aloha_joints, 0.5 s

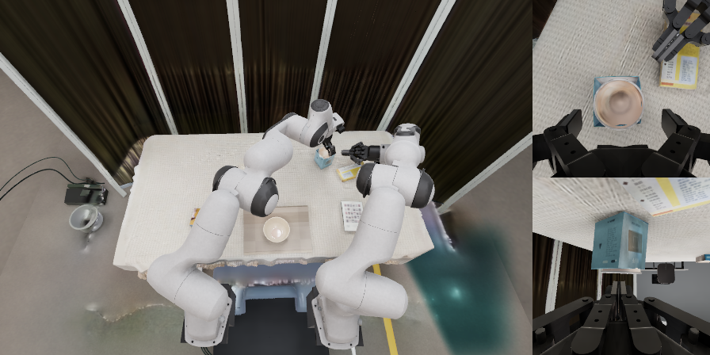R joints -17 55 -17 -82 79 84 -5, 661 -351 112, 23 93 -29, -97 24 0, 1. L joints -28 58 -12 -59 3 130 -18, 672 -252 136, 12 -25 -96, -89 -46 0, 84. Camera -141 14 1206, 51 1 -86, 2 -100 0
[-0.487, 1.005, -0.215, -1.030, 0.055, 2.267, -0.306, 0.99, -0.296, 0.966, -0.289, -1.430, 1.371, 1.470, -0.086, 0.02]

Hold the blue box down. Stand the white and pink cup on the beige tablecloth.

[-0.500, 1.082, -0.207, -0.951, 0.059, 2.267, -0.310, 0.99, -0.282, 0.968, -0.269, -1.434, 1.377, 1.496, -0.085, 0.00]
